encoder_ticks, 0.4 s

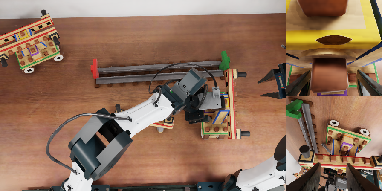R joints -32 104 101 -95 -27 45, 297 -342 229, 13 46 -88, -97 -14 -21, 38. L joints -50 118 82 -17 27 32, 269 -194 108, -2 -71 -71, -100 2 0, 67. Camera 31 29 898, 35 0 -94, -3 -100 -1
1687,3232,3198,968,1741,2566,38,1476,3396,2980,1856,2360,2415,67

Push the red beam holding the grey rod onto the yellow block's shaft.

1687,3232,3198,968,1741,2566,39,1476,3396,2980,1856,2356,2414,64
